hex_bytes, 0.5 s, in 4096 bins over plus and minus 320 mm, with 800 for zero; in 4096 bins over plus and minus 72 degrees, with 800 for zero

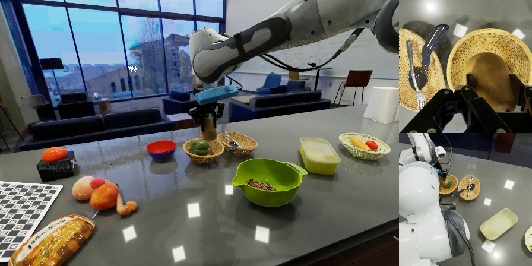R 28 246 728, 7 98 19, -94 13 -31, 47. Camera 416, -1 35 94, 100 4 0

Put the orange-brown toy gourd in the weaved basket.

7FD7FF8017FF8037FEEBB
